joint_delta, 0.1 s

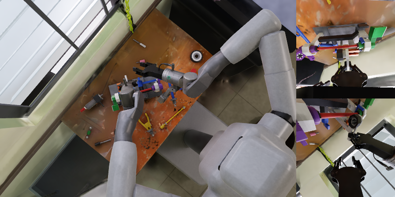R joints 100 36 -127 -116 -33 48 32, 522 -68 231, 85 23 -48, 13 79 60, 44. L joints -104 17 124 -80 49 -38 -21, 530 12 162, 31 -23 -92, 60 80 0, 8. Camera 368 78 1330, 3 -6 -100, -78 -62 1

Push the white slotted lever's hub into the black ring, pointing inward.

R500500500500500500500501 L499499500503499498498492
